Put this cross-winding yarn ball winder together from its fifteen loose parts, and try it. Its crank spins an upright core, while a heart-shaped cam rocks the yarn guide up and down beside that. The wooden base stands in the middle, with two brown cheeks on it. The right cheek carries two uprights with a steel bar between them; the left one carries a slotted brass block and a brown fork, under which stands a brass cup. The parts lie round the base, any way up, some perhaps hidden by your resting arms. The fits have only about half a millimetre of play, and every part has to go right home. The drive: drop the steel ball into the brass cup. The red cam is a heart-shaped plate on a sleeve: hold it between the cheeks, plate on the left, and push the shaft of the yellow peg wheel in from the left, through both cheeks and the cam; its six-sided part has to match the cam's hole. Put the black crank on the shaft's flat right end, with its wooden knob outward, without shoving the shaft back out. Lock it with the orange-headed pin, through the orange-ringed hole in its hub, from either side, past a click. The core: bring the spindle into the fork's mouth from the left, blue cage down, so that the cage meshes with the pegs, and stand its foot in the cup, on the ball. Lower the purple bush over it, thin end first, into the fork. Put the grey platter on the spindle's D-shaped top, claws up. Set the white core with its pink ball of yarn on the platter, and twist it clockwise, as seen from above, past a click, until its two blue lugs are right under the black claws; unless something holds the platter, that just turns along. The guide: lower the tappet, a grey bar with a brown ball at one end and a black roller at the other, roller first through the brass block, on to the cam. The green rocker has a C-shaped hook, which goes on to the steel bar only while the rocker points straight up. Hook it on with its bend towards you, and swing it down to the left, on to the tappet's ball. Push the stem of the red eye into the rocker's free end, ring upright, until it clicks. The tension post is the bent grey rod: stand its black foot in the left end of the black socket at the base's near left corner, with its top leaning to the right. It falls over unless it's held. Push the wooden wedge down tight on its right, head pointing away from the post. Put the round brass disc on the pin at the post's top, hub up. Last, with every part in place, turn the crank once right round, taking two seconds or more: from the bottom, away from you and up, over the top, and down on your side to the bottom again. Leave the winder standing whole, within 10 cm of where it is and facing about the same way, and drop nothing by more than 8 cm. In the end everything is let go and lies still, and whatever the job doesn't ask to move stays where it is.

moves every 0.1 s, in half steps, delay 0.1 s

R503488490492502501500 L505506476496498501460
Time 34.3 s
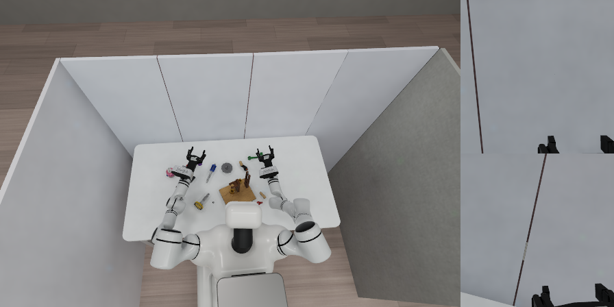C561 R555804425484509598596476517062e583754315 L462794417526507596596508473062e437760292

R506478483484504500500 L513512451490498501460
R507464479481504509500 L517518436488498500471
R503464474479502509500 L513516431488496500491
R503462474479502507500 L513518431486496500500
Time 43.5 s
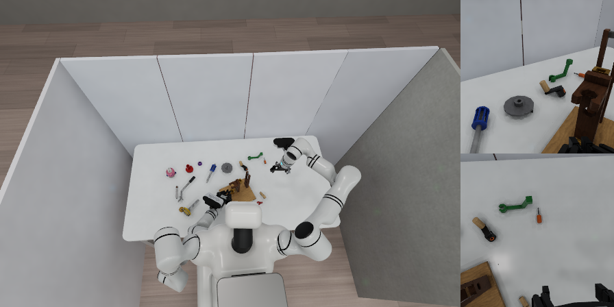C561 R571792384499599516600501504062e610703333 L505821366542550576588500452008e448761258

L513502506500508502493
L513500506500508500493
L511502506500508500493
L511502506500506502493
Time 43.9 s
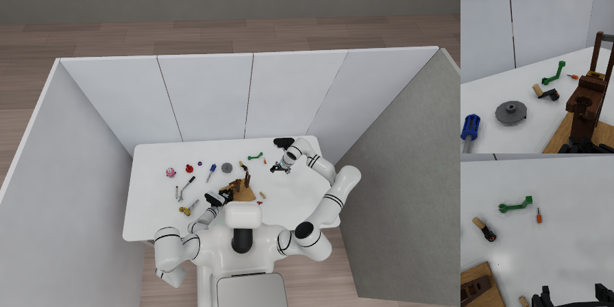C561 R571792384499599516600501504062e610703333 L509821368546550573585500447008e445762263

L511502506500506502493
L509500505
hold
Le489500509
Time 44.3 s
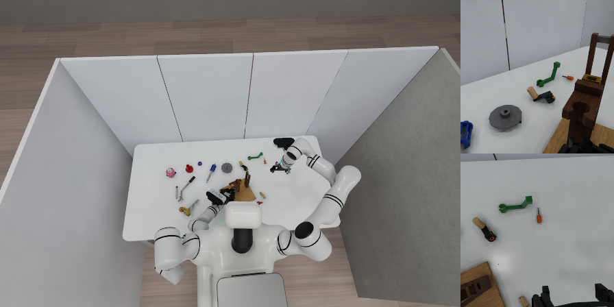C561 R571792384499599516600501504062e610703333 L511821368548550572583501444008e444762265

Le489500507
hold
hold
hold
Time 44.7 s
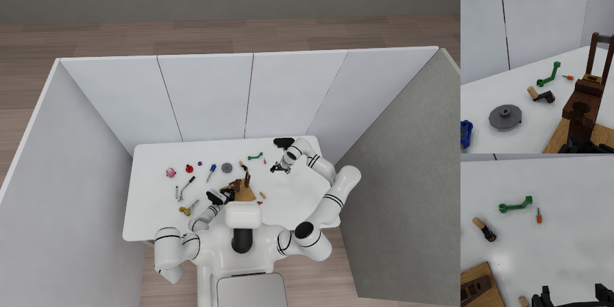C561 R571792384499599516600501504062e610703333 L511821369548550572583501444008e443762266

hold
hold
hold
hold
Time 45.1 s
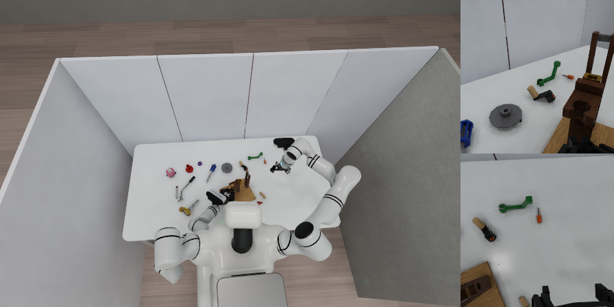C561 R571792384499599516600501504062e610703333 L510821369548550572583501444008e443762266

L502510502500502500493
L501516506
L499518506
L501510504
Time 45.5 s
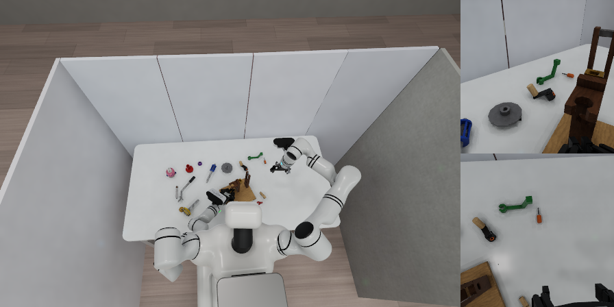C561 R571792384499599516600501504062e610703333 L510823369548550572583501444008e442763268

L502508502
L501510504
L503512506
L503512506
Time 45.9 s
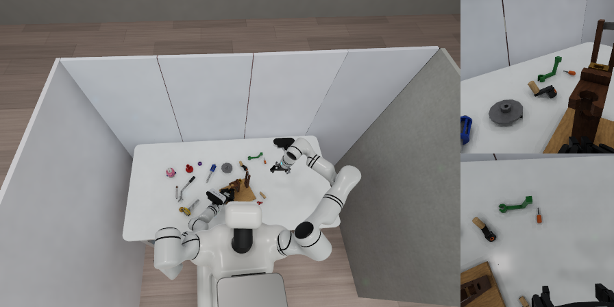C561 R571792384499599516600501504062e610703333 L510826370548550572583502444008e442763270

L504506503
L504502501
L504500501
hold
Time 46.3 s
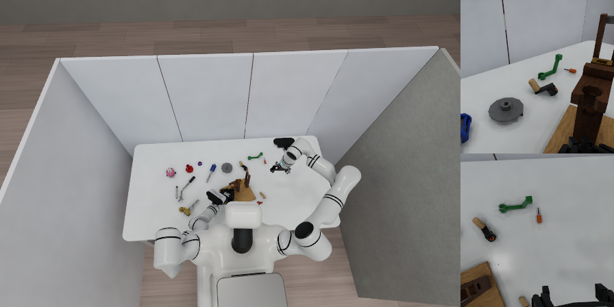C561 R571792384499599516600501504062e610703333 L510827371548550572583502444008e442763271

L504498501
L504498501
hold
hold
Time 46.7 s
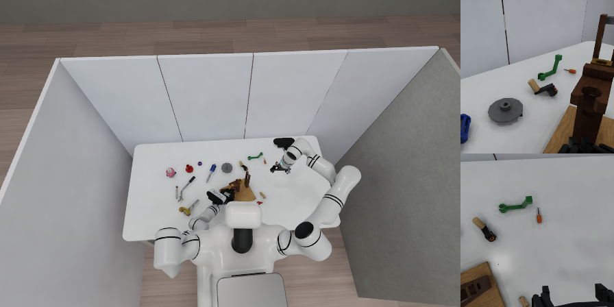C561 R571792384499599516600501504062e610703333 L511827371548550572583501444008e442763272

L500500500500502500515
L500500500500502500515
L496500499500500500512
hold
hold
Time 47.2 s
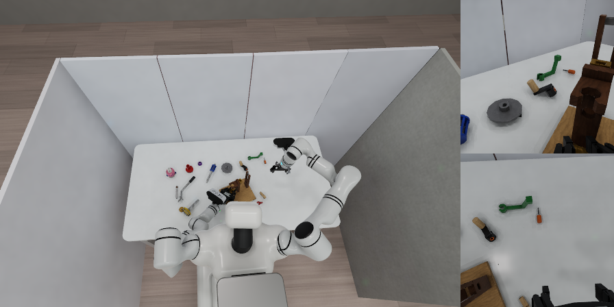C561 R571792384499599516600501504062e610703333 L511827370549550571582501443022e441763271

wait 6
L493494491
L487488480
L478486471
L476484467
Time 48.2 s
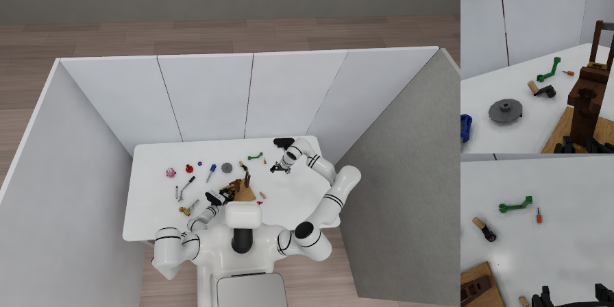C561 R571792384499599516600501504062e610703333 L509825368549550572582500443022e440762269

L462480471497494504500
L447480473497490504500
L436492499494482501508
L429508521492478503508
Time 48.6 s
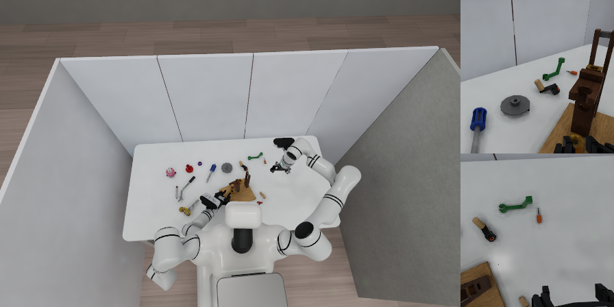C561 R571792384499599516600501504062e610703333 L499821364543552573586501449025e438760260

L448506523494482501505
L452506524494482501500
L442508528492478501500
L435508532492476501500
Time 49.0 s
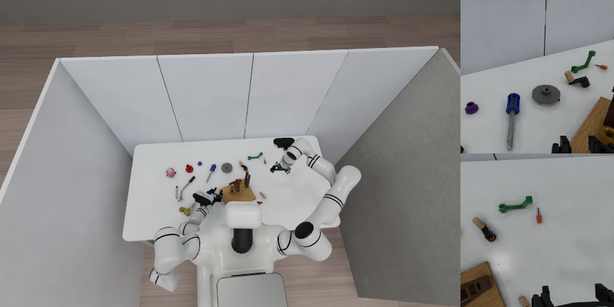C561 R571792384499599516600501504062e610703333 L489822368533556576592500460030e441760258

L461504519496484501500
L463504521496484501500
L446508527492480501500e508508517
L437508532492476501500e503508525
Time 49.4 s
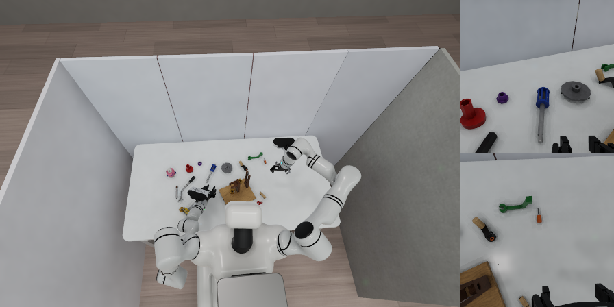C561 R571792384499599516600501504062e610703333 L478824374522560577596499473030e447761259

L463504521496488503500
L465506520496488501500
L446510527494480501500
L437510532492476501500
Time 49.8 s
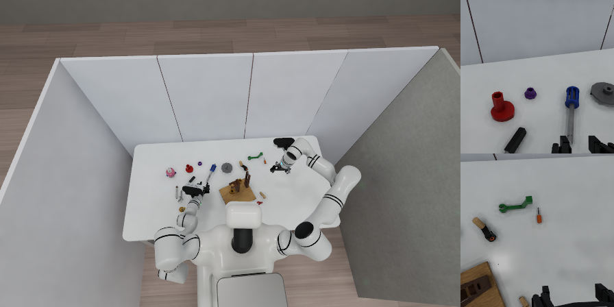C561 R571792384499599516600501504062e610703333 L467824379511563577599500486030e448763263

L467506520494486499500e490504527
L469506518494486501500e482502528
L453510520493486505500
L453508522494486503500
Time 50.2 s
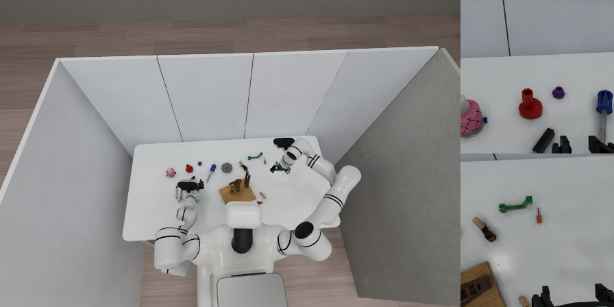C561 R571792384499599516600501504062e610703333 L458826384501566575600500499030e448764269

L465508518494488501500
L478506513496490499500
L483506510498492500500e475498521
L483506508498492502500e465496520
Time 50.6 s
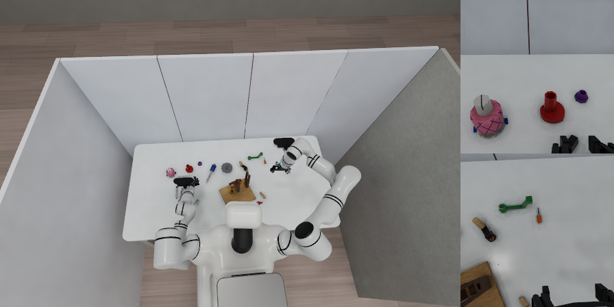C561 R571792384499599516600501504062e610703333 L451827388494568573600499509030e448764274

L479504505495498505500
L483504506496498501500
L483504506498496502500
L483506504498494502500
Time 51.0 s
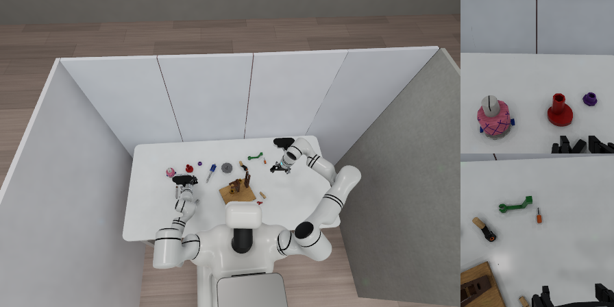C561 R571792384499599516600501504062e610703333 L448827389491569572599501511030e443764277

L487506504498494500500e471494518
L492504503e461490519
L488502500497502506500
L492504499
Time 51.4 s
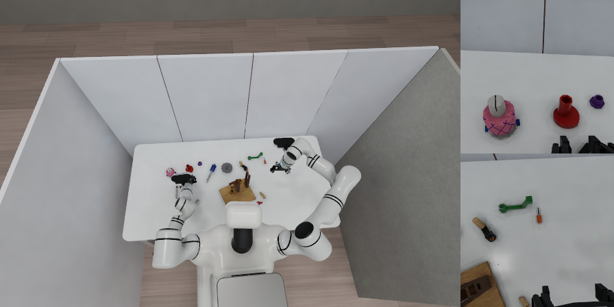C561 R571792384499599516600501504062e610703333 L446827390489570571599501514030e439763280

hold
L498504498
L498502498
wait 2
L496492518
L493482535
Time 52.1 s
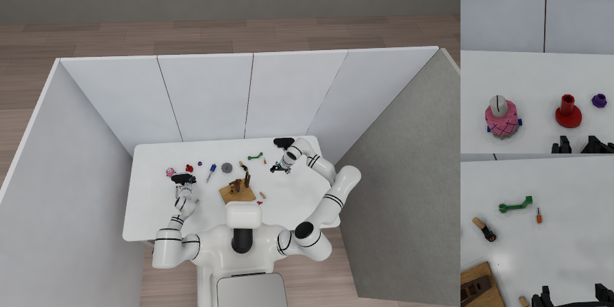C561 R571792384499599516600501504062e610703333 L445827391489571570599501514030e438762282

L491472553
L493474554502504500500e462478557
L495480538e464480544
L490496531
